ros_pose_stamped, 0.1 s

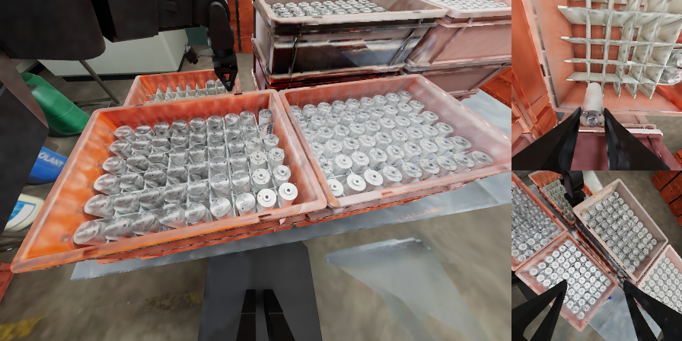R 532 -253 527, 45 33 -83, 81 -55 22, 83. L 709 114 169, 0 0 -100, 98 18 0, 34. Base. Camera 218 25 444, 50 0 -87, 0 -100 0
right_pose: {position: {x: 0.5317, y: -0.2530, z: 0.5272}, orientation: {x: -0.830, y: -0.475, z: -0.290, w: 0.033}}
right_gripper: {position: 0.0835}
left_pose: {position: {x: 0.7087, y: 0.1143, z: 0.1689}, orientation: {x: 0.639, y: 0.769, z: 0.000, w: 0.001}}
left_gripper: {position: 0.0336}
base: {forward: 0.0000, left: 0.0000, turn_left: 0.000}

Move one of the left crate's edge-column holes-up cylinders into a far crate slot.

right_pose: {position: {x: 0.5317, y: -0.2531, z: 0.5271}, orientation: {x: -0.831, y: -0.474, z: -0.289, w: 0.033}}
right_gripper: {position: 0.0845}
left_pose: {position: {x: 0.7090, y: 0.1142, z: 0.1670}, orientation: {x: 0.639, y: 0.769, z: 0.000, w: 0.001}}
left_gripper: {position: 0.0184}
base: {forward: -0.0001, left: -0.0001, turn_left: 0.000}
